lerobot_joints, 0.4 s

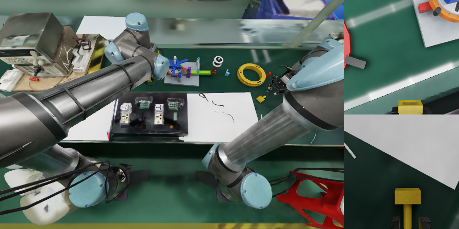R joints 46 -65 96 -112 -88 15, 507 -600 68, -9 14 -99, 86 51 0, 24. L joints 59 -75 100 -114 -90 -190, 551 130 146, -1 0 -100, -36 -93 0, 26. Camera 76 1 753, 38 0 -93, 1 -100 0
{"right_j1.pos": 45.9, "right_j2.pos": -65.2, "right_j3.pos": 96.3, "right_j4.pos": -111.8, "right_j5.pos": -87.6, "right_j6.pos": 14.9, "right_grip.pos": 28, "left_j1.pos": 59.0, "left_j2.pos": -75.2, "left_j3.pos": 99.9, "left_j4.pos": -114.3, "left_j5.pos": -90.1, "left_j6.pos": -190.1, "left_grip.pos": 30}

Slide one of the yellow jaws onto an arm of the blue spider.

{"right_j1.pos": 45.9, "right_j2.pos": -65.2, "right_j3.pos": 96.3, "right_j4.pos": -111.8, "right_j5.pos": -87.6, "right_j6.pos": 14.9, "right_grip.pos": 28, "left_j1.pos": 50.3, "left_j2.pos": -66.9, "left_j3.pos": 92.3, "left_j4.pos": -115.0, "left_j5.pos": -90.3, "left_j6.pos": -212.2, "left_grip.pos": 0}
